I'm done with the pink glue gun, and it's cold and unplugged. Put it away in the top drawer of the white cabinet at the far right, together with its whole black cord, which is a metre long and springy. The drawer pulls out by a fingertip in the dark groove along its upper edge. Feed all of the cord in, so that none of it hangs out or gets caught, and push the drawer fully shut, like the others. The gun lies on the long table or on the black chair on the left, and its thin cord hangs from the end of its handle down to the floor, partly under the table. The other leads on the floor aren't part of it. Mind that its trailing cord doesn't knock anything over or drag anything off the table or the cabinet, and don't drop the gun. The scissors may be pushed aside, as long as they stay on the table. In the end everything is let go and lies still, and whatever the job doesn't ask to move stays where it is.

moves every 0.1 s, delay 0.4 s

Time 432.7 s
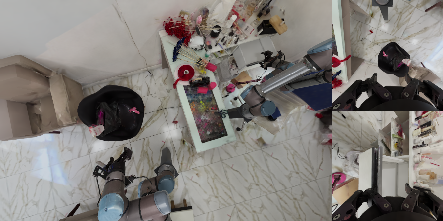C584 R735780416477568570478427564087 L437673207472588539420500440087

R502503493
R502503493
R502503493
R501503495
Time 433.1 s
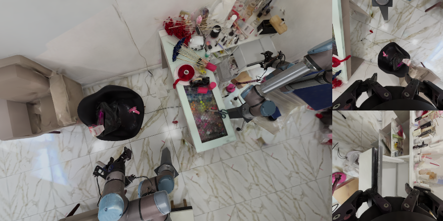C584 R735780415477568570478427564087 L437673207472588539420500440087

R501503496
R501503497
R501503497
R500503497
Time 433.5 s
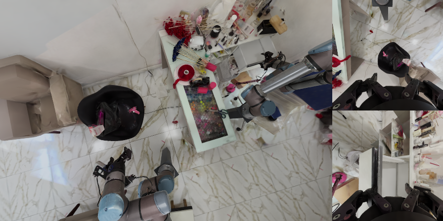C584 R736780414477568570478427564087 L437673207472588539420500440087

R500500500
hold
R500499500
R500498501
R499498501
R500498501
hold
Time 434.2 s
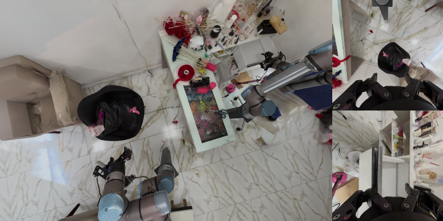C584 R736780414477568569478427565087 L437673207472588539420500440087

hold
hold
R501500499
R501500497
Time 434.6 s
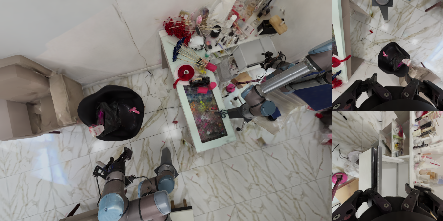C584 R736780414477569569479427565087 L437673207472588539420500440087

R502500495
R502500493
R502500490
R503499487
R504496484
R505494482
R505489481
R505486481
